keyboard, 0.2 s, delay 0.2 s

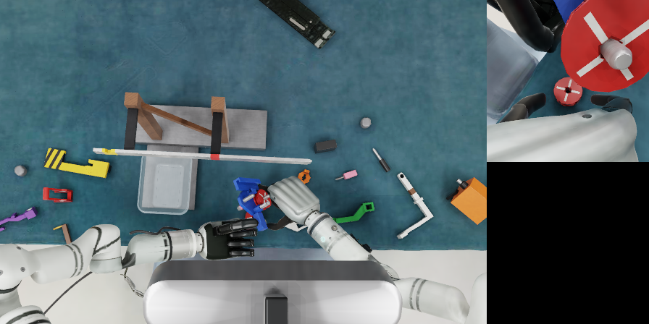R 46 1099 94, -63 70 -32, -45 0 89, 56, tips 0 94 121, -9 140 139, -14 82 80, -29 82 69, -48 84 66. L 32 971 62, 73 -57 37, 60 80 6, 17, tips -5 99 108, 14 114 135, 14 82 75, 29 81 63, 47 85 58. Camera 1135, 0 98 19, 100 0 0

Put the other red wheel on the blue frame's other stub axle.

R> a4 f7 s2 z7 L> x17
